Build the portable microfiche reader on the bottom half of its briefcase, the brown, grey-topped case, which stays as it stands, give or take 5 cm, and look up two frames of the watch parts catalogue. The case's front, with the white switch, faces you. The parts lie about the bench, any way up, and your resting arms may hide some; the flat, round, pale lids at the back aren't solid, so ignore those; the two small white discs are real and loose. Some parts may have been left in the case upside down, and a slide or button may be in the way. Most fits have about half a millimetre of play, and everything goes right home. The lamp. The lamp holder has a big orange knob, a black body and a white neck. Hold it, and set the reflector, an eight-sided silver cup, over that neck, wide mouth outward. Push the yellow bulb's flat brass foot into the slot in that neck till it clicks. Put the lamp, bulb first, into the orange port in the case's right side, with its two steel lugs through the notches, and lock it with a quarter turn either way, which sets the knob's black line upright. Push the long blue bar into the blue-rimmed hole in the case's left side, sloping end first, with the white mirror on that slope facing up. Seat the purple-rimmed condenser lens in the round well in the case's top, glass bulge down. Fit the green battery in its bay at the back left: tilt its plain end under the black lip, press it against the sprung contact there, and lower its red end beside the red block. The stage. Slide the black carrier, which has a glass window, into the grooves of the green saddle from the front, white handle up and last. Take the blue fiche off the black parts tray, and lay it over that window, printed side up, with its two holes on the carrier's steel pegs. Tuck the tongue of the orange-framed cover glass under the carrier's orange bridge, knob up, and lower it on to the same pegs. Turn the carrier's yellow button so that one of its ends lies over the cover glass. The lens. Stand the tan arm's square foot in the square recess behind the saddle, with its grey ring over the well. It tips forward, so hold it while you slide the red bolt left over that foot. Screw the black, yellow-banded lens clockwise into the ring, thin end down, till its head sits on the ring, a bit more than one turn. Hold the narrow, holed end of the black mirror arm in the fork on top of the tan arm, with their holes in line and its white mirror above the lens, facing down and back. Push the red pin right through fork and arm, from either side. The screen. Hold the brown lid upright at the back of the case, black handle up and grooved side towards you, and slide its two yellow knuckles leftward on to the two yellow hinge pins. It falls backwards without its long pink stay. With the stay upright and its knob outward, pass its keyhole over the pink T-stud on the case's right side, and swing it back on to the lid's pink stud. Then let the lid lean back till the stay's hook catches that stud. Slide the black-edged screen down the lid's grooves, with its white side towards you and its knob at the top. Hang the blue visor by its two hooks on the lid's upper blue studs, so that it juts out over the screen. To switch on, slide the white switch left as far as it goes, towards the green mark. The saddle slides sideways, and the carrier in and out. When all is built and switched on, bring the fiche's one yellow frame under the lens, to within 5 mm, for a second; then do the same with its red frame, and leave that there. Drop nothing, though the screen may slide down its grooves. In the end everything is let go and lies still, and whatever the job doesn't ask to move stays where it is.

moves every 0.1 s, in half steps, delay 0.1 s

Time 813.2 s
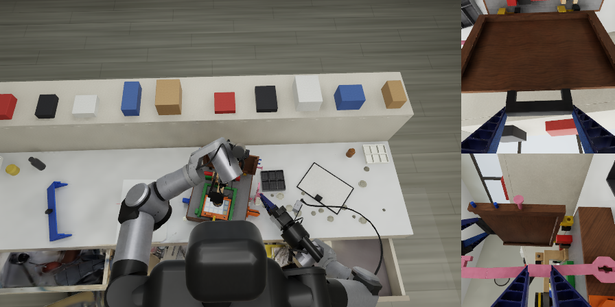C566 R534807346444496583501600506024e599757254 L505771380507587549402498518076e444729313

L480500505
L480500507
L480500505
L480500505
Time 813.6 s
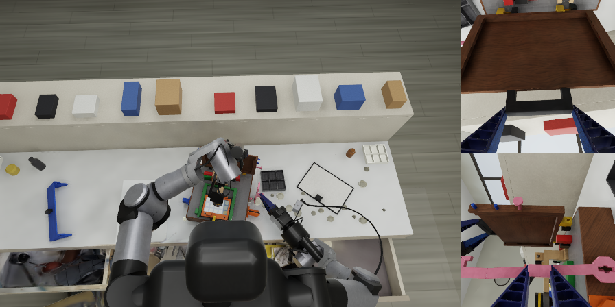C566 R534807346444496583501600506024e599757254 L503770380507587550402497518076e443729313

L480500505
L482500505
L482500505
L482502503
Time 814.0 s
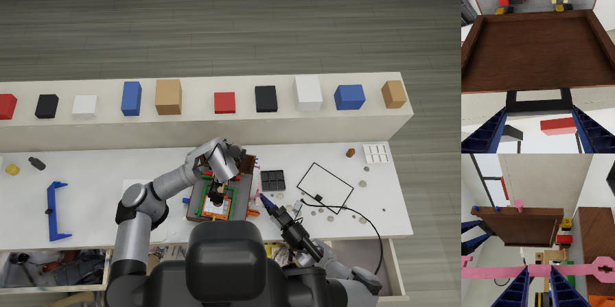C566 R534807346444496583501600506024e599757254 L502770380506587550402497518076e442730313

L482502503
L486500503
L488500503
L490502501
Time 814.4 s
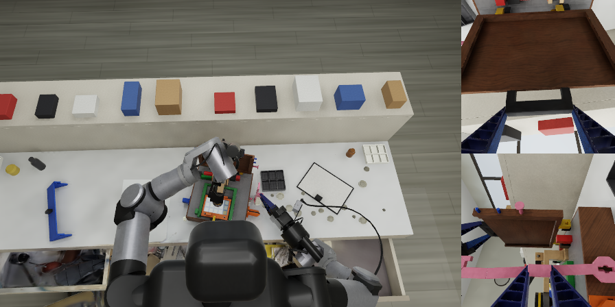C566 R534807346444496583501600506024e599757254 L500770381506586550402497518076e441730313

L490502501
L490500501
L490500501
L492502502
L494502502
L496500502500498500490
L500500502498498498490
L502500500
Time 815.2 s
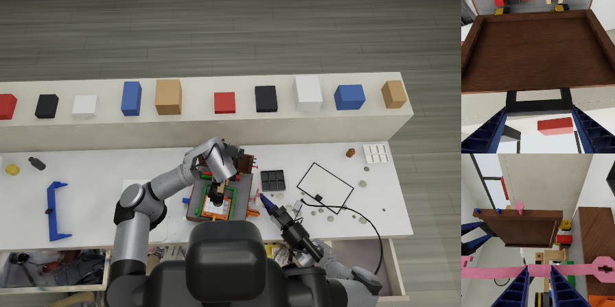C566 R534807346444496583501600506024e599757254 L500770381506587550402497518076e440730313

L504502498500500496490
L504500498
L506500498
L506500500
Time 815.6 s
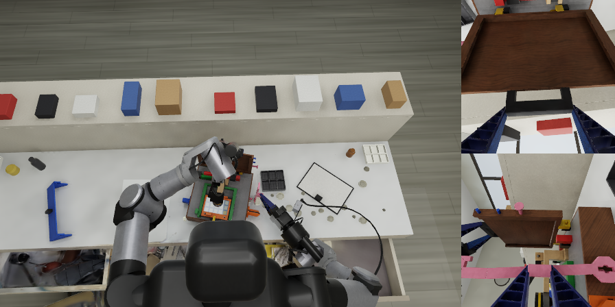C566 R534807346444496583501600506024e599757254 L500770381507587550402497518076e440730313

L506500500
L506500498
L506500498
L504500498
L504500500
L504500500
hold
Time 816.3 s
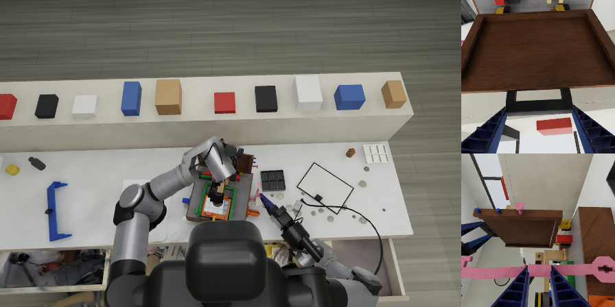C566 R534807346444496583501600506024e599757254 L500770381507586550402498518076e440730313

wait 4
R494502498498502500490
R490504495496504500490
R490502497
R494500502
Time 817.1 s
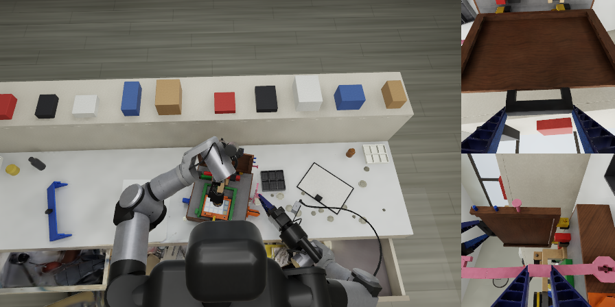C566 R532807346445497583502600505024e599758253 L500770381507586550402498518076e440730313

R496498502
R496498502
R496498502
R494500502
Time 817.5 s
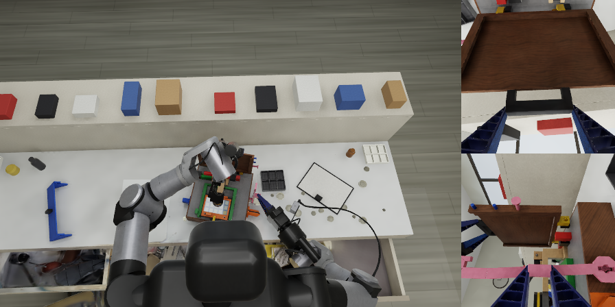C566 R531807346445497584502600504024e598758253 L500770381507586550402498518076e440730313

R494500502
R492500502
R492500502
R494500504
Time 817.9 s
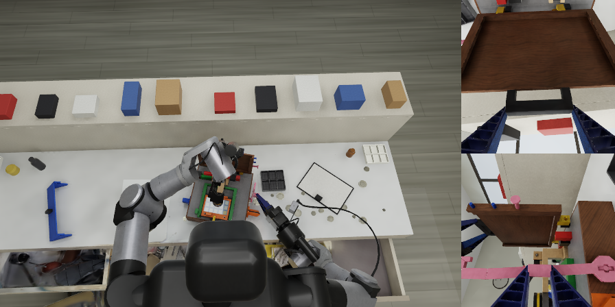C566 R530807346445497584502600504024e598759253 L500770381507586550402498518076e440730313

R494500504
R494500502
R494500502
R494500502
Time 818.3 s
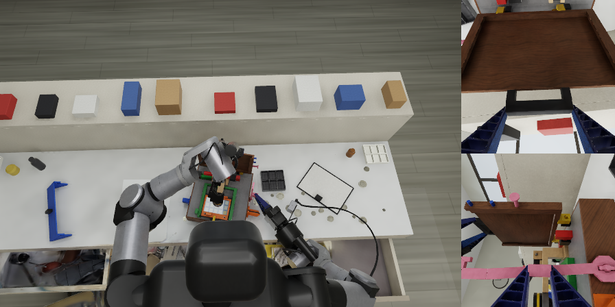C566 R529807347445497584502600504024e597759253 L500770381507586550402498518076e440730313

R496500502
R500500500
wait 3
R502500504494500502490
R502500508488502501490
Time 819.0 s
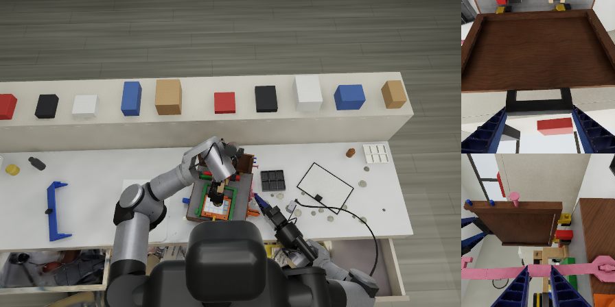C566 R529807347445498584501600504024e597759253 L500770381507586550402498518076e440730313

R501500510486502501490
R503500510486500503490
R503500510486500503490
R501500510486500501490
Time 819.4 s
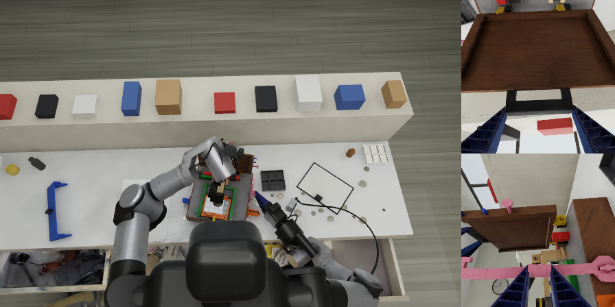C566 R529807349446505584500600494024e600757253 L500770381507586550402498518076e440730313

R501500510486500503490
R501502510486500503490
R501502510486500503490
R501502510486500503490
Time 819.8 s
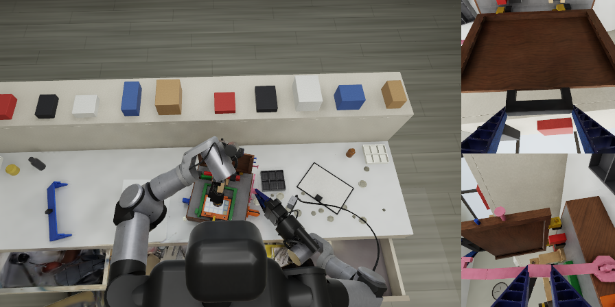C566 R529808351446513583497599483024e602755254 L500770381507586550402498518076e440730313

R501502510486500501490
R501502510486500501490
R501502510486500503490
R501502510486500503490
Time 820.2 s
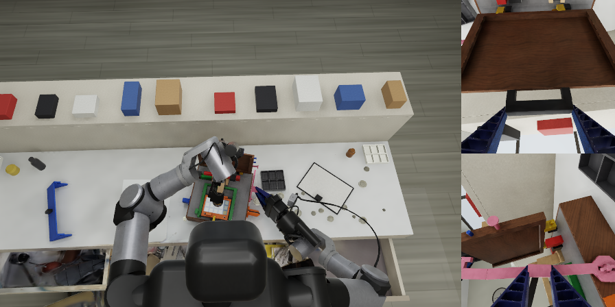C566 R530808353446521581496596473024e604752256 L500770381507586550402498518076e440730313

R501504510486500501490
R501504510488500501490
R501504510486500503490
R501504510486500503490
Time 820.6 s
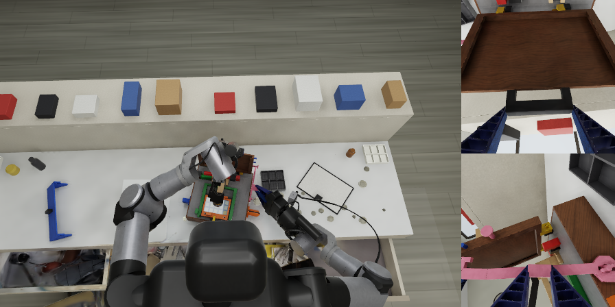C566 R530809355445528579494593463024e605750258 L500770381507586550402498518076e440730313

R501504510486498501490
R501504510486500501490
R501504510486500501490
R503506510486500503490
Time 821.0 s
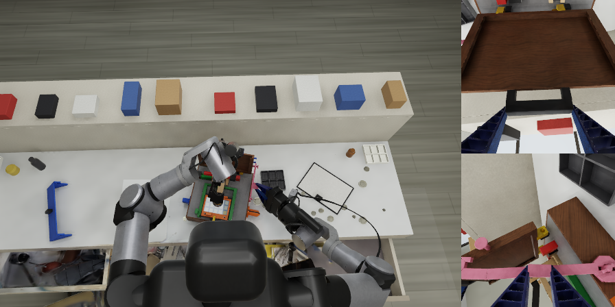C566 R530810357445535576492588453024e607748262 L500770381507586550402498518076e440730313

R501506510488500503490
R501506510486500501490
R501506510486500501490
R502506508488500501490
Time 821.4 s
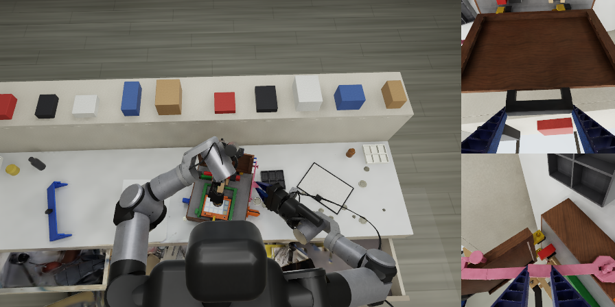C566 R531811359444542571490582444024e608745266 L500770381507586550402498518076e440730313

R502504506492500502490
hold
hold
hold
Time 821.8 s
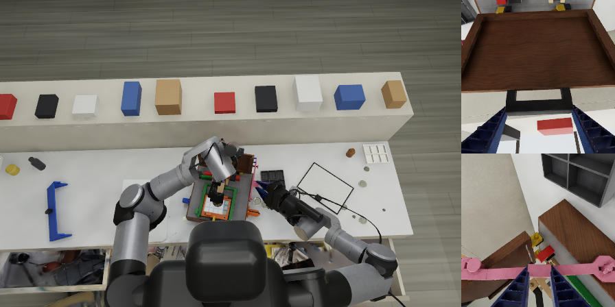C566 R531812359444545569490579440024e608742269 L500770381507586550402498518076e440730313

hold
R502500502500500500524
R502500502500500500524
R502500500500500500519
hold
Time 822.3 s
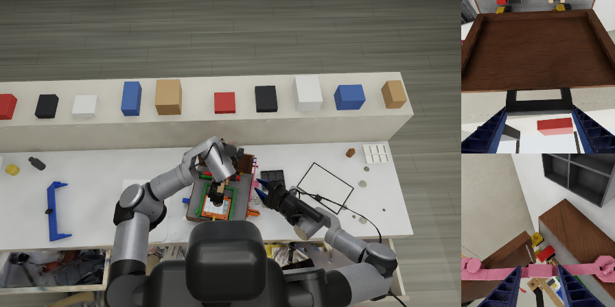C566 R531812359443545569489579440044e608742270 L500770381507586550402498518076e440730313

hold
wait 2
R506494492
R513490487
R511490485
